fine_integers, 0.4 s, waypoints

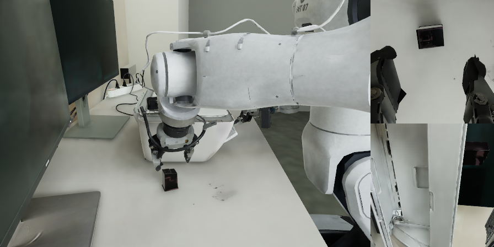R 278 -163 118, 95 30 -12, 11 3 99, 120. L 443 174 96, 14 -42 -90, -95 -31 0, 63. Camera 384 705 393, 5 -93 -36, -100 -6 1
27807,-16327,11837,11280,15277,13648,12020,44295,17389,9611,22887,-16581,5278,6270

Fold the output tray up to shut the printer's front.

30285,-16191,14991,11228,15237,13672,11990,44301,17372,9669,22882,-16590,5291,6320
